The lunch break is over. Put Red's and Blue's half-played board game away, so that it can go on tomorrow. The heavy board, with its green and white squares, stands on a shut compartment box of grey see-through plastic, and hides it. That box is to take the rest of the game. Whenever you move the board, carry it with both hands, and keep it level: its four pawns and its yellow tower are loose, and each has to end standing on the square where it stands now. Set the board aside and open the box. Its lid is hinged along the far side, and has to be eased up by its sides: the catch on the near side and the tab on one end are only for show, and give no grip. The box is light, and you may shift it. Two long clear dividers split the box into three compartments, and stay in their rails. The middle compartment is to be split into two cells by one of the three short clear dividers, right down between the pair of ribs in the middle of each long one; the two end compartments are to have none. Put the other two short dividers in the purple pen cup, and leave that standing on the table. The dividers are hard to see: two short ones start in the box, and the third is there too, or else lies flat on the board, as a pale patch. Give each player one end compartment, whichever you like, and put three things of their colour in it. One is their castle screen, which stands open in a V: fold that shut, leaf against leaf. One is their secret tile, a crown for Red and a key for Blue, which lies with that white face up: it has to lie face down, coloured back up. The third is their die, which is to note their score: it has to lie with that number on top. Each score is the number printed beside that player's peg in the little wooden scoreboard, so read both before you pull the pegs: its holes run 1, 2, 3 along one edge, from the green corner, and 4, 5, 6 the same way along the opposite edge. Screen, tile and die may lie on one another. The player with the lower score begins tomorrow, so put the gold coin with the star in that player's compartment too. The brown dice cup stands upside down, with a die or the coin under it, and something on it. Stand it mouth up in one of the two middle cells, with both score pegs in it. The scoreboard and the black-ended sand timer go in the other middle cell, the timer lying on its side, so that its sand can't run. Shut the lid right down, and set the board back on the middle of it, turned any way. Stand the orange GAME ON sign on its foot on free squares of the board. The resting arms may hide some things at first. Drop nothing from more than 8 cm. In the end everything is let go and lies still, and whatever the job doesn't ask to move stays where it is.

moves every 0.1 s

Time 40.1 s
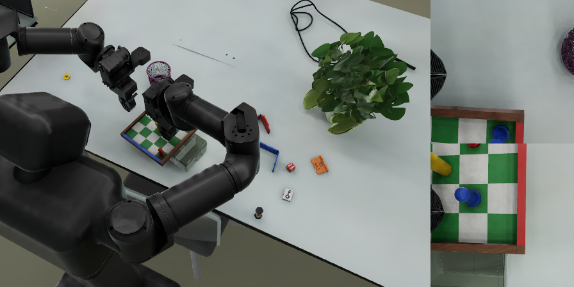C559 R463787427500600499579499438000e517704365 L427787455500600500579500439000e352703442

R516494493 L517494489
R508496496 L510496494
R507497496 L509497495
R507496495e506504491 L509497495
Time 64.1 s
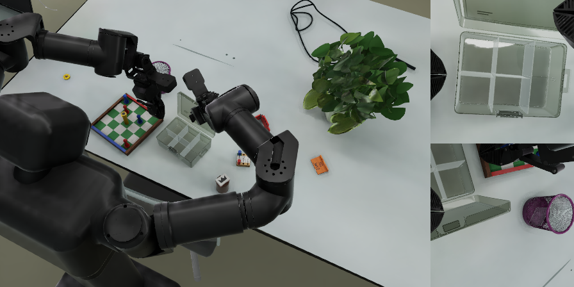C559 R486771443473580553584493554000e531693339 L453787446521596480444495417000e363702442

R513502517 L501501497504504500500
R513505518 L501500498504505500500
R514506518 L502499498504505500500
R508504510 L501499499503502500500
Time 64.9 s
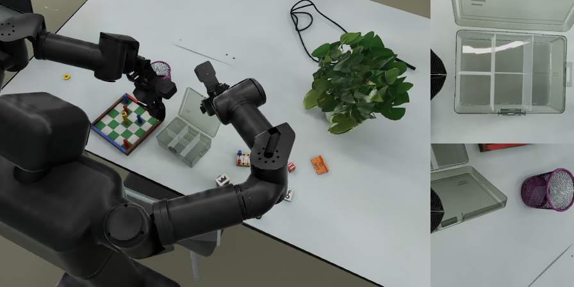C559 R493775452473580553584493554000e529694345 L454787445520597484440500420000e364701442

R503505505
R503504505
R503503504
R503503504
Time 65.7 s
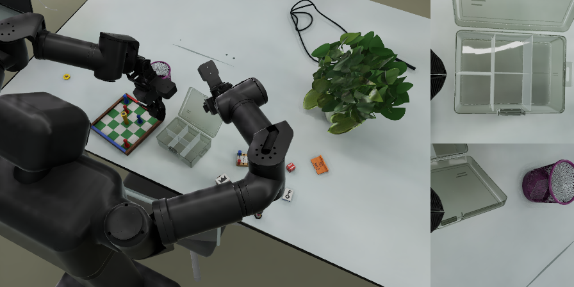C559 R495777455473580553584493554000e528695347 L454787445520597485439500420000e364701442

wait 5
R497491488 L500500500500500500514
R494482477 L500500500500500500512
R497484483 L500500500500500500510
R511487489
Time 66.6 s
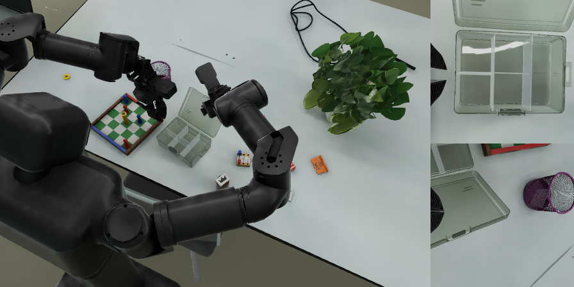C559 R494773449472580553584493554000e530693341 L454787445520597485439500420011e364701442

R526489487
R528490488
R525495488 L511505492502500502500
R525498487 L522511485504500504500
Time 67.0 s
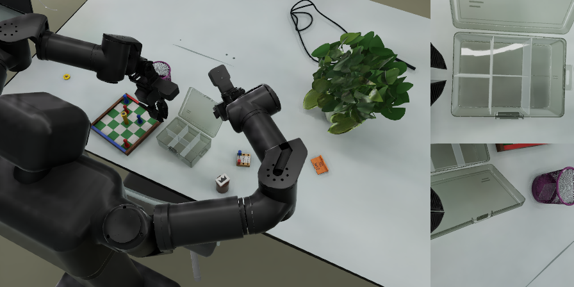C559 R504770444472580553584493554000e532692334 L457788444518597487440501420011e367701442

R526500487 L525512480503501505500
R519499491 L516510487502500504500
R516503493 L507513495
R514506494 L501516498
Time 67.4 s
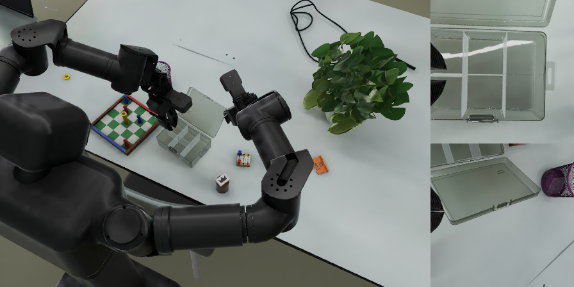C559 R512770440473580553584493554000e533692329 L463792440515598490439501420011e377703440

R513508494 L499516500
R510507495 L500513499
R508505496 L499511500
R507504496 L499510500
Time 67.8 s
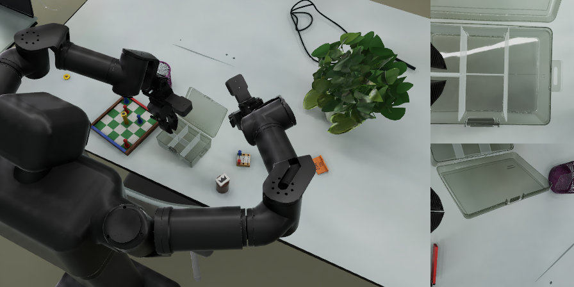C559 R515773438473580553584493554000e534694327 L462796439514598490439500420011e378706439

R506504497 L500509500e500511499
R506503497 L500508500e500511499
R505503497 L499508498
R506503497 L499507500
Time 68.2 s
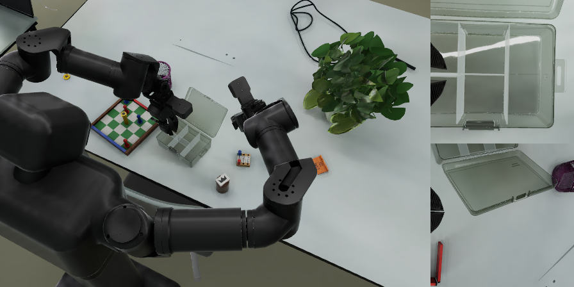C559 R517774437473580553584493554000e534694326 L463799439514598490439500421011e378708439

R504503498 L499505500
R502502499 L499503500
L500502500
L500502500
L499502500
L499502500
L500502500
L500502500
L499502500
L499502500
L499502500
L499502500
L499502500
L499502500
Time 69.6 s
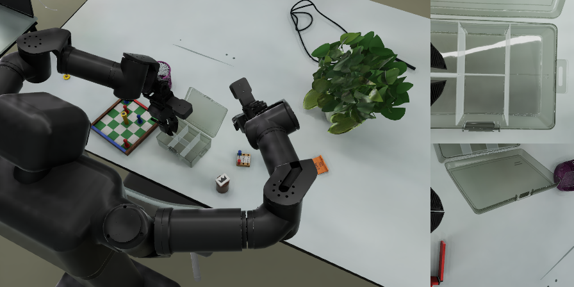C559 R518775437473580553584493554000e534694326 L462800439514598490439500420011e378709439

hold
hold
hold
hold
R499500492498500499540 L500500500500500500488
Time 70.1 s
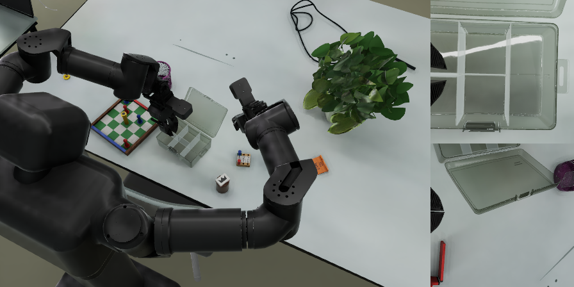C559 R518775436473581552584493554003e534694326 L462800440514598490439500420009e378709439

R497501484495500497540 L500500500500500500488
R496500482494499496540 L500500500500500500493
R495500483494498496531
R497501481494499496519 L500492500
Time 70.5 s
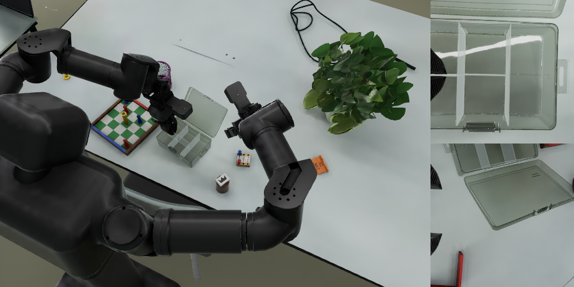C559 R516776429477586545583494555049e534692324 L462800440514598490439500420001e378708439

R496500481494499497510 L500483500
R496500482494499497500 L502476500
R496500482494498496500 L502475500
R496500482494498496500 L502476499
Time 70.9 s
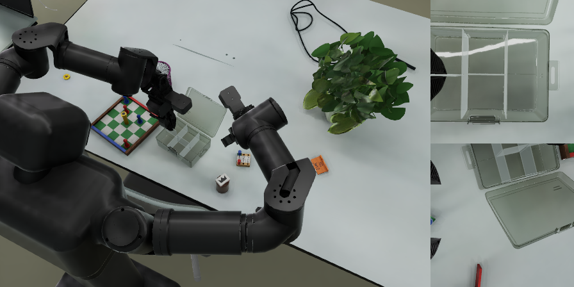C559 R515777421481591536582495557055e534690323 L462792440514598489440500420001e377704440

R496500482494499496500 L502477500
R496500481494499496500 L502477500
R496500482494498496500 L501476500
R496500485495499497500 L500473509500497499499e493493502
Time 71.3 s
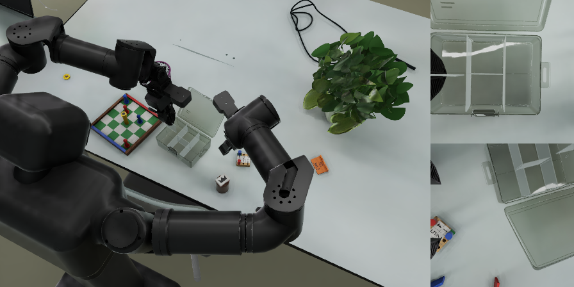C559 R514777413485595528581495559055e534689323 L462783440514598489440500420001e376700440

R496500487496499498500 L498470519499494498499e489493503
R497500489496499498500 L497470523499492497499
R499500493497499498500 L498480515500495498499
R498500492497499498500 L499482518500495497499
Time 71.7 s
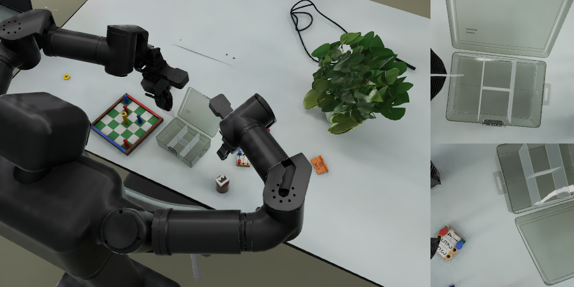C559 R513778409487597523580496560055e534688323 L460774447517598490447500415001e372697441

R498500489496499498500 L496482525499492497499
R497500489496499497500 L495479531499491497499
R497500489496499497500 L495486531499492497499
R497500488496499498500 L495492534499492497499
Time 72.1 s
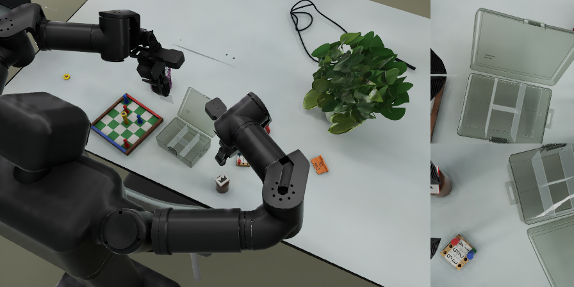C559 R511778404491598517580497561055e533687324 L458769459522597490457501410001e369696442

R498500488496499498500 L493496537499491497499
R499500493 L496498522500494498499
R499499494498499498500 L495499522500495499499
R498500490497500497500 L496498528499494498499
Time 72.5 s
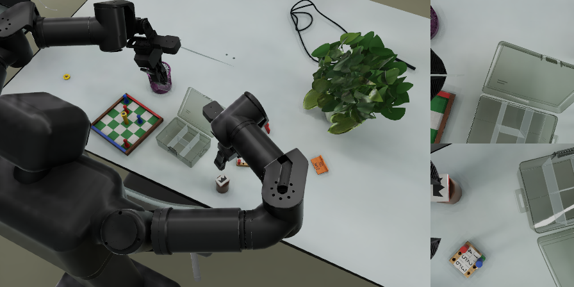C559 R511779400493599512579498561055e533686324 L456768470526596492465501406001e367696442

R497500489496499497500 L493499537499491498499
R498499494 L495500523499494498499
R499499494498499499500 L496501522500495498499
R499500490497500498500 L495501529499494498499
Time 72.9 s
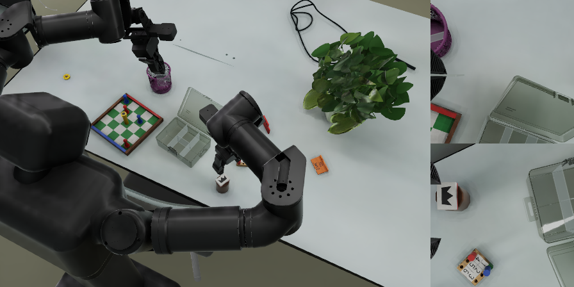C559 R510779396495600508579499562055e533685325 L453768482529595493474501403001e367698442

R498500488496500497500e498491505 L493502534499492498499
R498499494497499498500e498490505 L496502523500494498499
R500499495 L498503517500496498499
R499500495498499499500 L499503516500496498499
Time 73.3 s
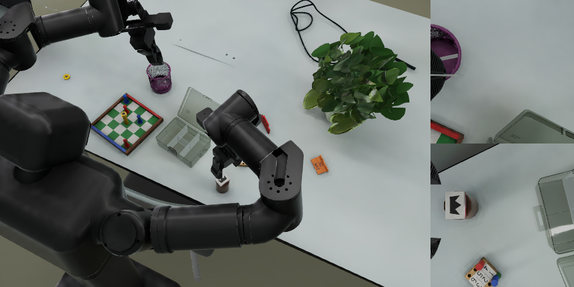C559 R509779392497600504578500562055e533683326 L451769492532595495482501402001e369699442

R500500495 L497504516499496499499
R500499496499500498500 L499503512499497499499
R500499496e498491503 L499503510
R499499498499499499500e497489504 L500503508500498499499
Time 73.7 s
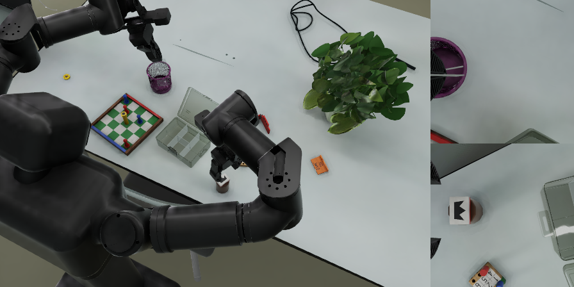C559 R509779390499600502578499563055e532682327 L450771497533594495486500401001e371701441

R501499499 L500502506
R500499499 L501501505500498500499
R500499499499500500500 L501500505
R500499498 L500501505500499499499
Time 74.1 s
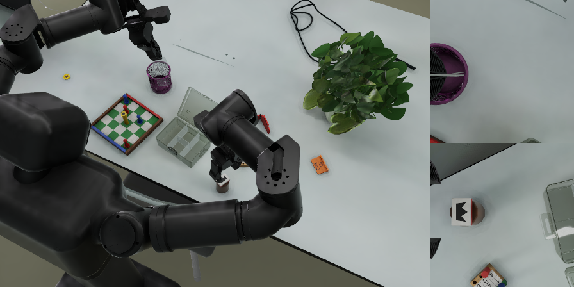C559 R509779390499600501578500563055e532680328 L450772499533594496488500401001e373701441

L499502506
Re498492503 L500501503
Re498492503
R502499501 L502499499
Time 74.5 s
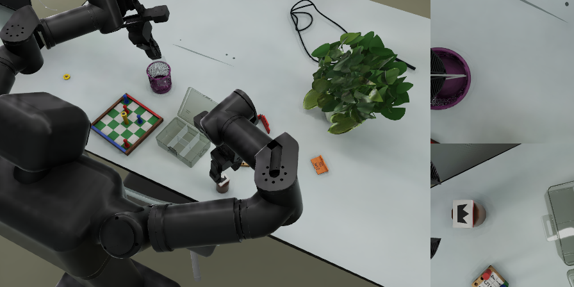C559 R509779389499600500578500563055e531679328 L449772500534594496489500401001e373702441

L502499499
L502499499
L502499499
L502499499
L502499499
hold
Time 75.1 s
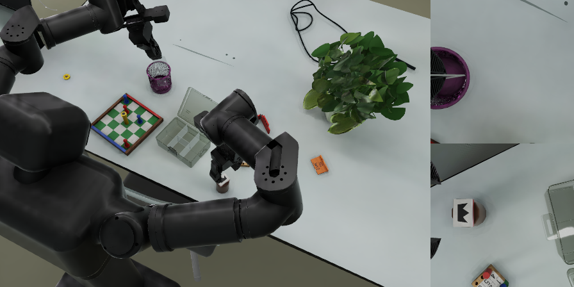C559 R509779389499600501578500563055e531679328 L450772500534594496489500401001e373702441

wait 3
R498510503 L500514500
R496520505500499499500 L500527500
R496517501 L499524499
R496515501 L499519500
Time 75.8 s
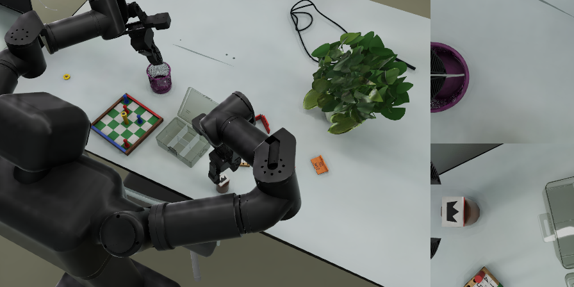C559 R508785391500600501577499564055e531680332 L450779500534594496489500401001e374706440

R497516503 L499519502
R496517502 L498521500
R498511500 L499513500
R499509499 L499510500
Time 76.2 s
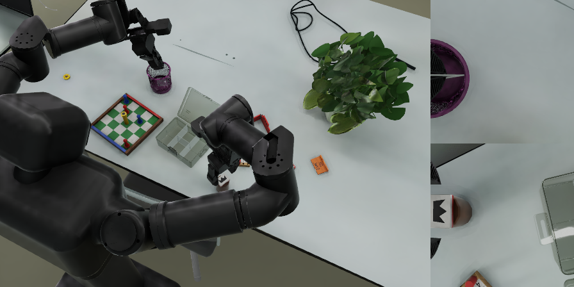C559 R507790392500600501577499564055e531683335 L450785500534594496489500401001e375709440

R500509500 L499510501
R500509499 L499511501
R500508499 L499509501
R500507499 L499508501
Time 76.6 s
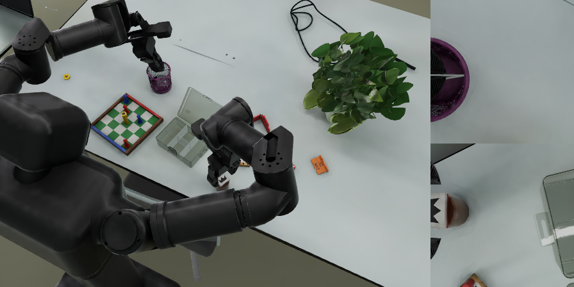C559 R507793392500600501577499564055e531684336 L450789500534594496489500401001e376710439

R500506499 L499508501
R500506500 L499508500
R499506500 L499508500
R500505499 L499505501
